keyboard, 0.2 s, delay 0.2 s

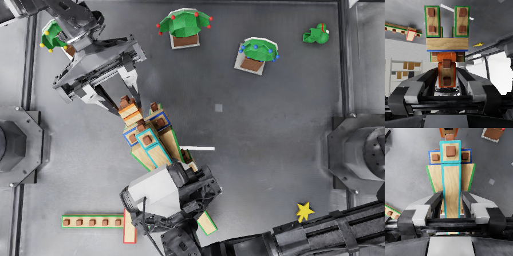R -46 524 -28, -28 76 58, 87 -6 49, 31. L -114 490 85, 40 64 -65, 87 -4 50, 31. Camera 712, 1 100 9, 100 -1 0

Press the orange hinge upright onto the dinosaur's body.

R> x31 L> r1 x31
